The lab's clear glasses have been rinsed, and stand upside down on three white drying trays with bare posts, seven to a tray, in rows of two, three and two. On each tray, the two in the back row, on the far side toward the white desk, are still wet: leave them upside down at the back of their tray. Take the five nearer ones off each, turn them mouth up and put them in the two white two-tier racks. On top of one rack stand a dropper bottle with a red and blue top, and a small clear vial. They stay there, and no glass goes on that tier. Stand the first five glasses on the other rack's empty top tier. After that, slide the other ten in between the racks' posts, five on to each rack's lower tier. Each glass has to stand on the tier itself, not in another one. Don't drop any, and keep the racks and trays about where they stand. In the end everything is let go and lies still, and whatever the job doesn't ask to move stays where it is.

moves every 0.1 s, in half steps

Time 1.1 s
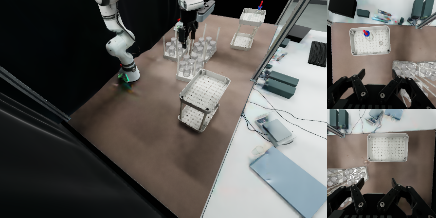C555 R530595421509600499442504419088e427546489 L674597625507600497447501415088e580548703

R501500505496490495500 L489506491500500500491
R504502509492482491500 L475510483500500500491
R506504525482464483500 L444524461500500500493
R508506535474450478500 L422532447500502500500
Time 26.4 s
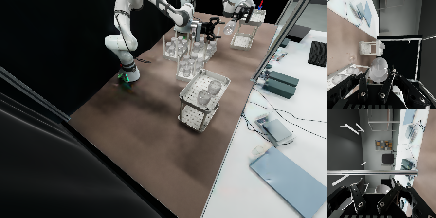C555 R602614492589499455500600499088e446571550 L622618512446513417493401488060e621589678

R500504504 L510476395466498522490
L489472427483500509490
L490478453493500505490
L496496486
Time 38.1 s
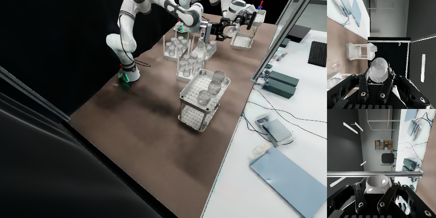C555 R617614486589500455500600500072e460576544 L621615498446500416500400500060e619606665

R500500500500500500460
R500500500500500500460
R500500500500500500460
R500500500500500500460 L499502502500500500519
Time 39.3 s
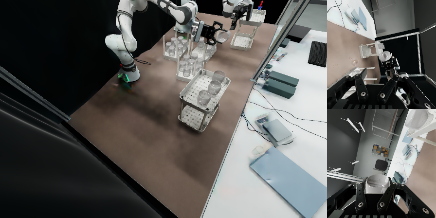C555 R597615469582511444472593478068e452575550 L621620523448522417471405493079e624586689

R416498393458524548490 L457542630522498439500
R414496394459522550490 L463540636526502439500
R416492391458522552490 L460536636530504441500
R418490387461520551490 L461534635534512450500
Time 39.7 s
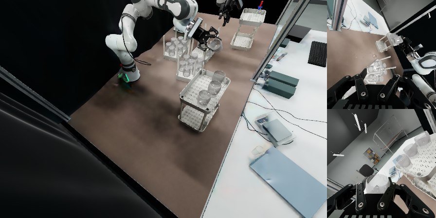C555 R578616446565520427436565460068e458585554 L612627550463556426433429480079e607560705

R423490386464518551490 L456530634539520458500
R429494387469516545490 L459538634544528468500
R430494383472518539490 L461548630548528473500
R432500382474518533490 L460556625550524469500
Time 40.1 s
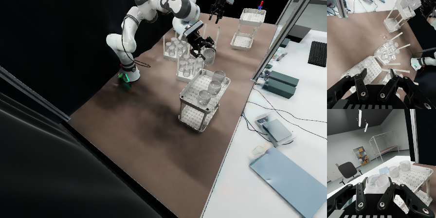C555 R562615421548521415414531459068e467589549 L602636576467584456414455477079e584547712

R434504383476518530490 L463558622550522462500
R437506382479518525490 L465558616550518458500
R434504378480520523490 L467554608546514457500
R442508390482520519490 L477560584535510465500
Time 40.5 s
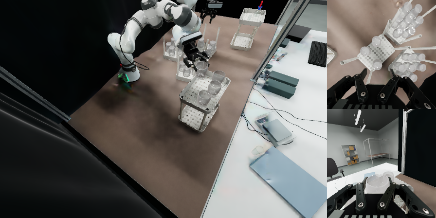C555 R548618395532516406405508469068e477597541 L594648599491599491403489480079e579546716

R447512400484518516490 L483568562525506473500
R468524435488512509490 L497588533513504486500
R481536461493508505490 L503596511504502493500
R498550492 L503576499
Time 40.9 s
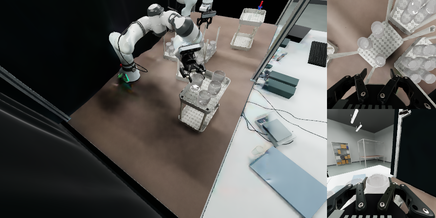C555 R541625382523511403403499477068e485608534 L593665605500600500402500483079e575545711

R502554501 L503550499
R501540503 L500514496
R500524500 L504508500
R499506502
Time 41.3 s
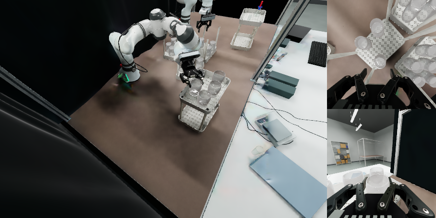C555 R541634382522511403403499477068e486615534 L593669605500600500401500483079e573545708

hold
R499492502
R502492501
R502494501
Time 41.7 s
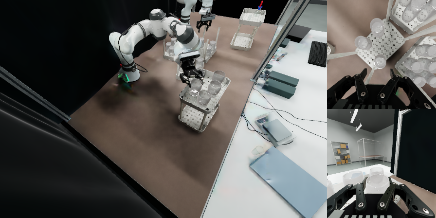C555 R541633382523511403403499477068e486615535 L593669605500600500402500483079e573545708

hold
hold
hold
hold
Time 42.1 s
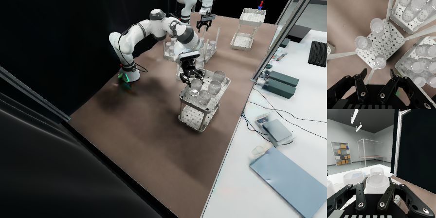C555 R541633382523510403403499477068e486615535 L593669605500600500402500483079e573545708

hold
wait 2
R500502500 L501514498
R500506500 L502528497
R500506500500500500514 L500562496
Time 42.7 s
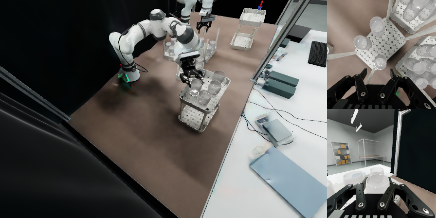C555 R541634382523511403403499477068e485615535 L593673605500600500402500483079e570546704

R500504500500500500513 L499584495
R499488506500498500513 L500580496
R496474511500500500508 L501560494
R496452530502498497500 L499536495
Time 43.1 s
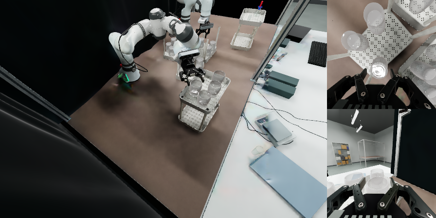C555 R541630384523510403403500477082e484613537 L593687605500600500401500483079e559548691

R500436544503498495500 L501530498
R516446565508494486500 L501518498500500500460
R531462578511492477500 L498506499500500500460
R551480595516486465500 L500498500500500500460
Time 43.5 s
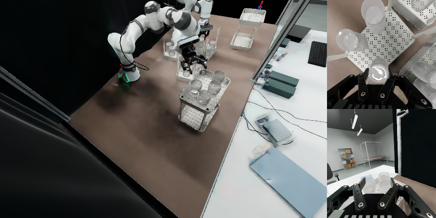C555 R546619398530511405405516472082e477604544 L593690604500600499401500483063e556550688

R559482606517484459500 L500498500502500501460
R565484614521480457500 L500486500502500501460
R565484614521480457500 L500472500500498500460
R567492611522480455500 L500434500500498500460
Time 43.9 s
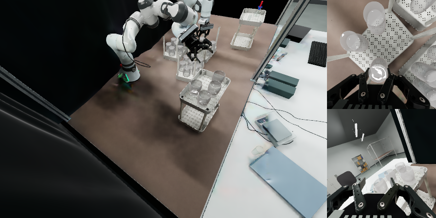C555 R560615422547512413421550464082e466599554 L593686604501600499402500482060e560549692

R568496609523480453500 L498408503
R571504609527478453500 L501380503
R571506609530476453500 L502368504
R569508608535476451506 L502362501
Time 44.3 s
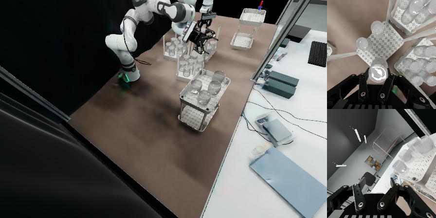C555 R575614445564509424451581468082e456593560 L593662604499600499402499482060e579546711

R570510610535474451506e441410486 L502364497500498500490
R571512613538472455506e445398468 L507370476496496507490
R566510610538472459500 L512376460492494514490
R567504608534474466500 L522392434486488524490
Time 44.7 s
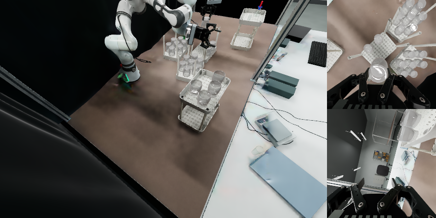C555 R589615469580504440485598487088e446576555 L595636598492599493403491478060e587548719

R570504617528472472500 L524408415482486531490
R560502607520476482500e498478480 L533436392475482539490
R550494589513480489500 L532456385474482540490
R526494543506492497500 L521480424482490527490
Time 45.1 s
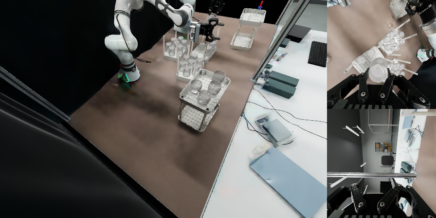C555 R600614489588500453499600498088e445572552 L601624578469592475412462471060e591550709

R518500529503494499500 L522486418479486532490
R511502520503496499500 L532482389470478543490
R511500520 L544486366464476553490
R507500508 L543488370465478552490
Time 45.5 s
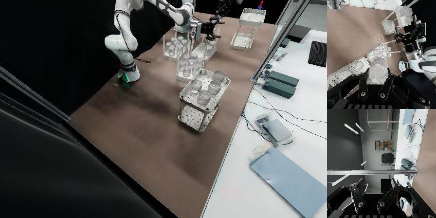C555 R602614493589500455500600500088e446572552 L608623556448571451434431470060e608562702

L543472370465476552490
L538472372466476550490
R502502504 L539480370466478550490
R502502504 L543478367465476549490
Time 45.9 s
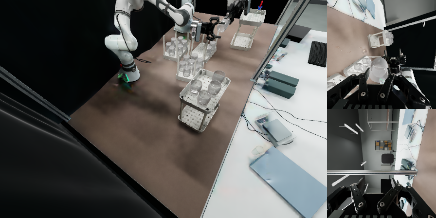C555 R602614492589500455500600500088e446572552 L617619529440535428469407481060e624583690

L542474372467478545490
L540472375468478544490
L522472390476486533490
L508478403482490522490
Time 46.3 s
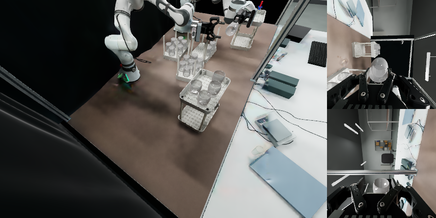C555 R602615492589500455500600500088e446572552 L622617506444504417497400497060e626605674

L492480435491496511490
L491482460495498504490
L498490487
L504492500
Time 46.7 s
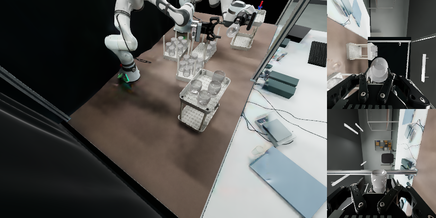C555 R602615493589500455500600500088e446572552 L621616498446501416500400500060e620609665

L503494502
L502492501
L502492501
L502492501
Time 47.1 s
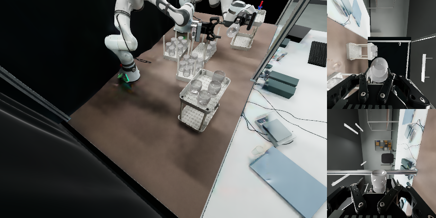C555 R602615493589500455500600500088e446572552 L621616498446500416500400500060e621609665

L500494500
hold
hold
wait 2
R513498494
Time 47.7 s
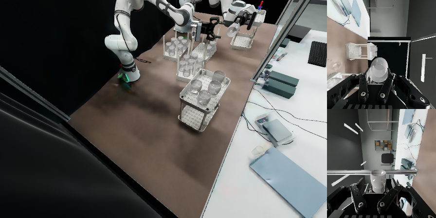C555 R603614492589500455500600500088e447572551 L621615498446500416500400500060e620609665

R527498486
R555498474
R570498467
R563498474
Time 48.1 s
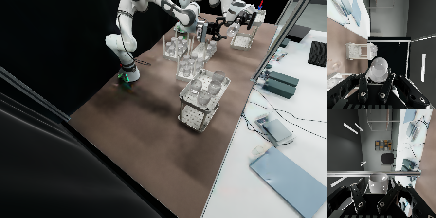C555 R613614487589500455500600500088e455574547 L621615498446500416500400500060e620609665

R545500482
R519500499498500499460
R506502501498500499460
R500502500500500500460
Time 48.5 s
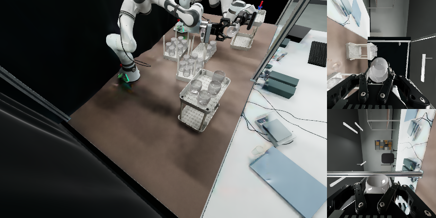C555 R617614486589500455500600500072e460577545 L621615498446500416500400500060e620609665

R500498500500500500460
R501498498500500500460
R501500498500500500460
R501500498500500500460 L501502503500498500520
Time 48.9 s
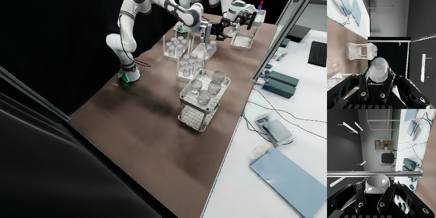C555 R617614486589500455500600500068e460576545 L621615498446500416500400500060e621609666

L502502504500500500520
R487500499 L508502514500500500520
R472498500 L514502524500500500513
R446496489494504506490 L511508553501504498500
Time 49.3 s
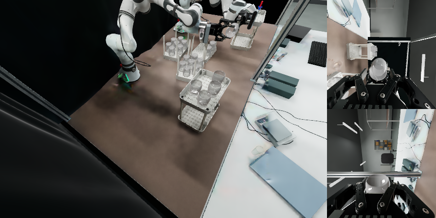C555 R614614485589501455498600499068e458575545 L623615501446500416500400500080e623607669

R429496475488508512490 L507514576503506495500
R423498441478514526490 L483526597506512490500
R426500420469518537490 L456534604507516488500
R428498398465522544490 L431540606513518486500
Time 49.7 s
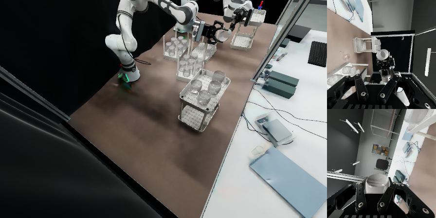C555 R599615471583511445475595482068e453575549 L618620520438508422493400496080e630600685

R426498397461522547490 L429542607517516487500
R426498397459522546490 L427538613526512487500
R429492391458520545490e537564519 L427534613532508489500
R434494390458518545490 L422528610539504485500
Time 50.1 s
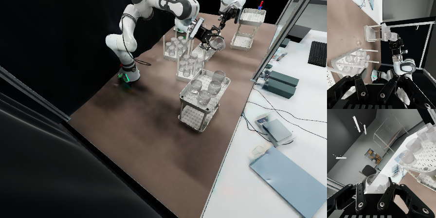C555 R583615448568518428441571462068e459587554 L602628542433528431483404478080e627583701

R440496389459518543490 L418524605541502485500
R437502389461518542490 L415520603546500481500
R434506390462518545490 L415516603550500478500
R433508396467516545490 L415510603552504470500
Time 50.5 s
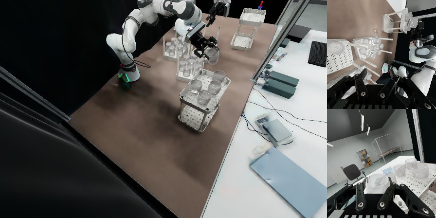C555 R569617424552516416417535456068e469596551 L584632563439559447469420448080e607559710

R436506396468516544490 L411506601551508467500
R444512409473514538490 L413506602549510464500
R452514423476514533490 L417506602546514464500
R473530459483508520490 L421508607540514463500
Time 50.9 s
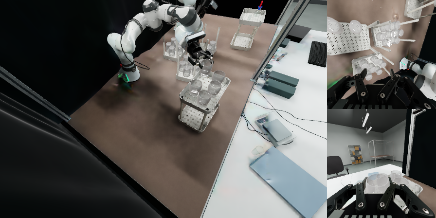C555 R557620406539512409408504461068e476604546 L565634584454586478446453430080e584547714

R485540478489504510490 L421512607537512461500
R498552496 L422520605527506462500
R497548501 L429526607524502463500
R499534502 L433530602514496464500
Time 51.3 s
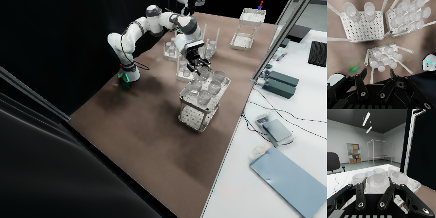C555 R556631404537511408407499462068e478613546 L548638605479598498434485426080e582547722

R501524503 L439532601508492463500
R501508503 L454540579502492469500
L467546560500492477500
R499492502 L488542525500494488500e515504495
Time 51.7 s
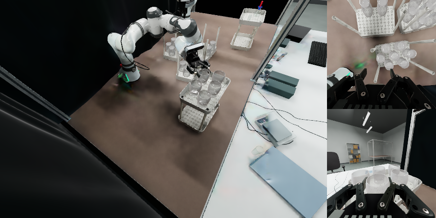C555 R556634404538511408407499462068e479615546 L539647620499600500436500423080e583547728

R499494502 L495534509e519504488
L501516498
L503504499
hold
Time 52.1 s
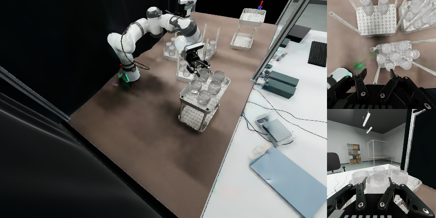C555 R556633404538510408407500462068e478615547 L539650621500600500437500422080e584548726

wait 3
R500504500 L500512500
R500508500 L500526500
R500508500500500500514 L499562495
R500504500500500500513 L499586490
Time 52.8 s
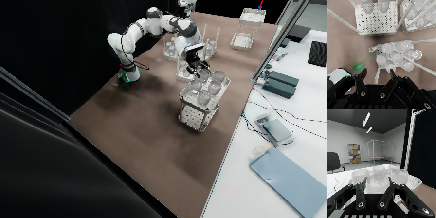C555 R556634404538510408408499462071e478616547 L539658621500600500437501422080e583547723

R497486505500500500513 L498604492e470490443
R496472511500500500508 L494604494e466492439
R495450532505498499500 L498598496
R496436546509498496500 L500594496
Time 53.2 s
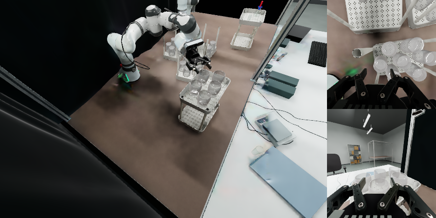C555 R556627408539510408408502461082e476610548 L539678620500600500437501422080e575545712

R512442567524492486500 L498574496
R530462580535486476500 L496554495
R551478599546480469500 L498534496
R558476610552478463500 L500530496
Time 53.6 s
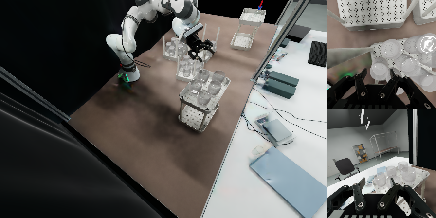C555 R564618426552525418416531456082e464586549 L539689620500600500437500422080e566545705

R568482621554474460500 L499516497500500500460
R570484617554474460500 L499506497500500500460
R573494612551474456506 L499498497500500500460
R578500613550474455506e420390391 L501500498500500500460
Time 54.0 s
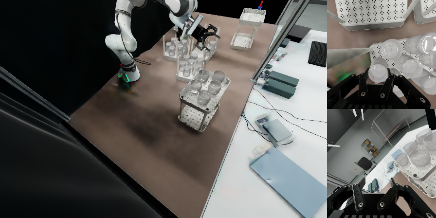C555 R580614451575532442441571463085e448563537 L539690620500600500437500422061e564545704

R578510613544476449506e431406376 L500486500500500500460
R572516607541482445500 L500470500500500500460
R570510615535490444500 L500426500500500500460
R570504631532496445500 L503396499
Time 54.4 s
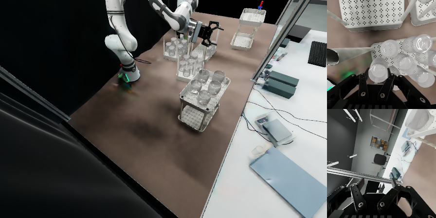C555 R594615474589513457478596483088e440551520 L538681620500600500436500423061e572545709

R555502613528504456500 L503366499
R542498594524506467500 L504360500e593522571
R527490557517506482500 L505358496498498499490e579524555
R520490537512502488500 L508360491497498501490
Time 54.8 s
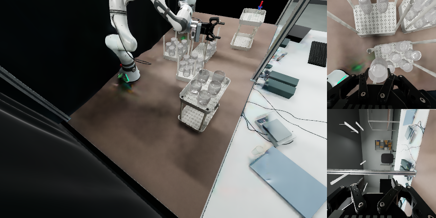C555 R602615491589501455498600498088e444556530 L539652619499600499437499422061e589549723

R508498509505502496500 L522370471492500507490
R504498505 L533376455488500509490
R502500504 L556402428481498517490
R502500504 L566422414475498520490
